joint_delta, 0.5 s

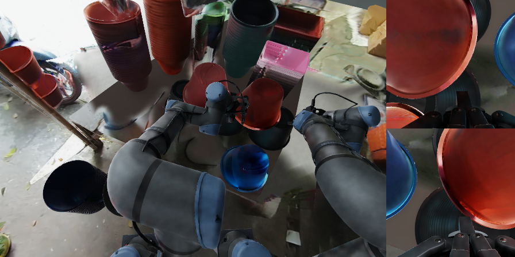R joints -122 -115 -100 -45 120 -112, 543 -540 318, 40 34 -85, 91 -21 35, 0. L joints -109 -120 -95 -32 68 82, 606 -259 318, 22 -48 -85, -92 20 -35, 0. Camera 126 -4 1070, 47 -4 -88, -4 -100 2

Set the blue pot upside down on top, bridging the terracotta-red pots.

R433580215753519500500 L506553258712473571499
